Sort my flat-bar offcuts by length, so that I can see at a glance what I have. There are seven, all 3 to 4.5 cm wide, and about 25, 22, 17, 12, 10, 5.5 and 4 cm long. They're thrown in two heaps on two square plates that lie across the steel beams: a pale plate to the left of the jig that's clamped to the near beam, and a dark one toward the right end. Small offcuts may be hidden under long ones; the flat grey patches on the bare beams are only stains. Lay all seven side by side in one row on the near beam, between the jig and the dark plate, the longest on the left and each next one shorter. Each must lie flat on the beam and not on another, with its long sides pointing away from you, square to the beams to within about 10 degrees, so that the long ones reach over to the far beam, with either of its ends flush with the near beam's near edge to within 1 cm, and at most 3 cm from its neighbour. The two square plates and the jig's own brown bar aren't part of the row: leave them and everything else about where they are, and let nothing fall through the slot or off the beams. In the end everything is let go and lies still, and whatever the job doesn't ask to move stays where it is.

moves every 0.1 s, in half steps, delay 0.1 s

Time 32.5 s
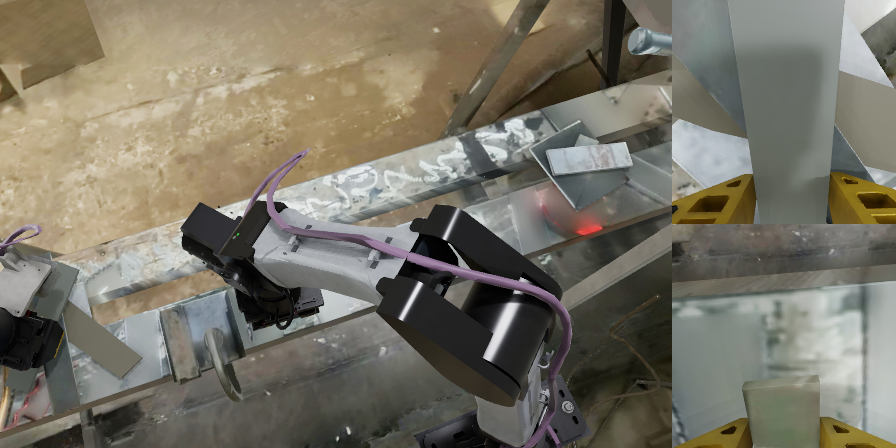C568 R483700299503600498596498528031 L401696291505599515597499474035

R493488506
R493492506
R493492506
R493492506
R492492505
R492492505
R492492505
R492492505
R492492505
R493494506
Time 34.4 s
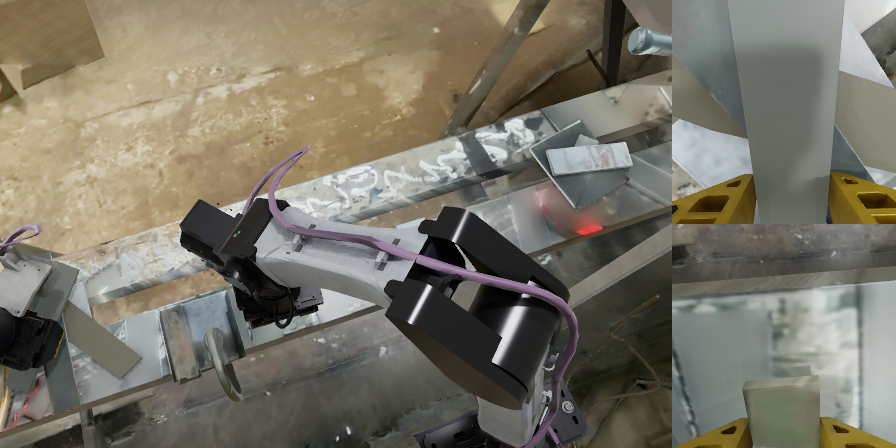C568 R482698300502600498596499528031 L401696291505599515597499474035

R511426504 L519424507500496500490
R528428506 L534410517503490503490
R554450505498498495490 L557418524505486504490
R569470511495498492490 L574430525505482504490
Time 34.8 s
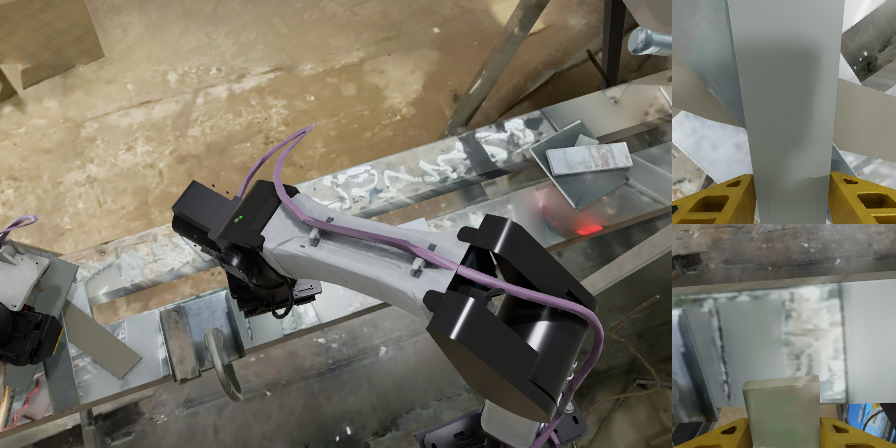C568 R482686301498600501596502528031 L404690291507599513597497475035

R578484514495496492490 L578450525503478503490
R581494513495494492490 L576464524502474505490
R585506508495494492490 L574472524502472505490
R583512507495492492490 L575476522502472505490
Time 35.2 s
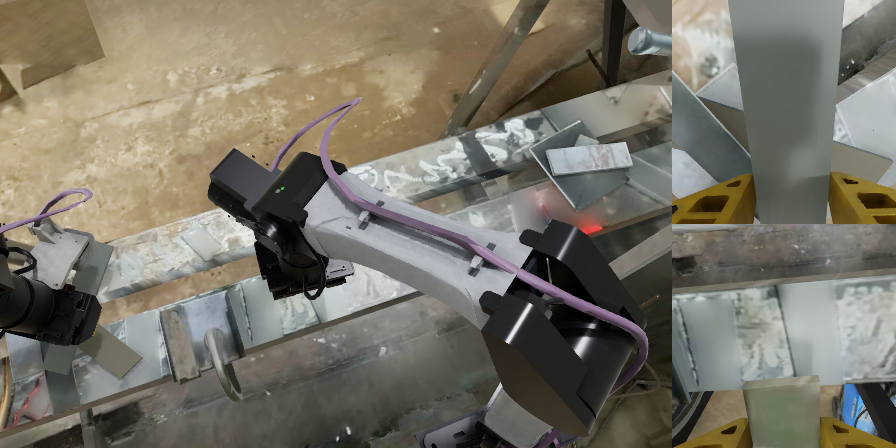C568 R493681305499600501596501527031 L420685296506599512598496480035

R582514509496492494490 L573478521502472505490
R579514510496492494490 L573478521504470506490
R579514512496492494490 L573478521504470506490
R577514512496492494490 L574478524506470507490
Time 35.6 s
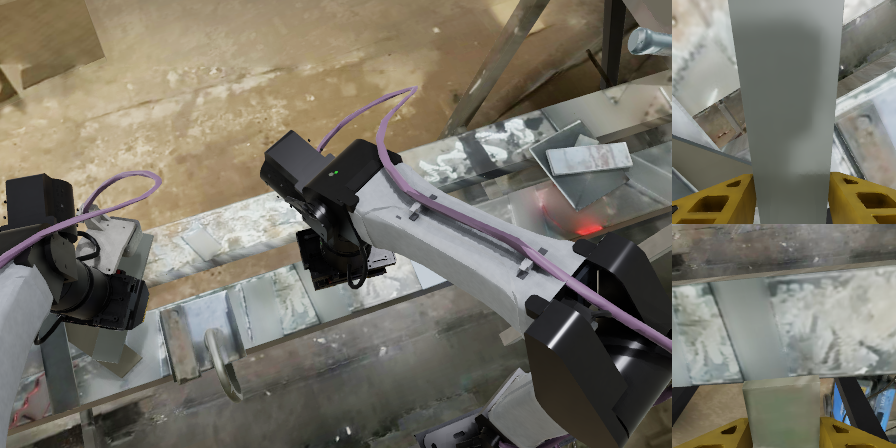C568 R504680308499600500596501527031 L433685298505599510599497486035

R577516512496490494490 L571478527507470505490
R577516510496490494490 L572478531507470505490
R576516509495490496490 L570478535507470505490
R576516509495490496490 L573478540507470505490
